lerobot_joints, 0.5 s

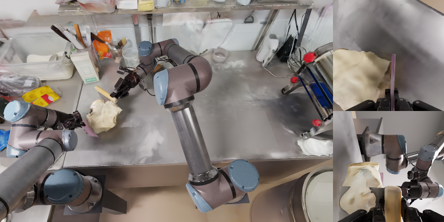R joints 109 -33 56 -25 -30 -87, 438 208 149, -75 66 -3, -3 1 100, 28. L joints 88 -115 153 -145 -110 -43, 304 362 109, 28 -34 -90, -56 70 -44, 7. Camera -143 -31 923, 53 -3 -85, -6 -100 0
{"right_j1.pos": 109.4, "right_j2.pos": -33.3, "right_j3.pos": 55.9, "right_j4.pos": -25.4, "right_j5.pos": -30.1, "right_j6.pos": -87.1, "right_grip.pos": 32, "left_j1.pos": 87.9, "left_j2.pos": -115.3, "left_j3.pos": 152.5, "left_j4.pos": -144.6, "left_j5.pos": -109.6, "left_j6.pos": -43.1, "left_grip.pos": 8}

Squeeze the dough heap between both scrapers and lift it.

{"right_j1.pos": 109.8, "right_j2.pos": -33.0, "right_j3.pos": 55.7, "right_j4.pos": -25.3, "right_j5.pos": -29.7, "right_j6.pos": -87.1, "right_grip.pos": 0, "left_j1.pos": 89.0, "left_j2.pos": -115.4, "left_j3.pos": 152.5, "left_j4.pos": -144.1, "left_j5.pos": -110.1, "left_j6.pos": -41.9, "left_grip.pos": 0}
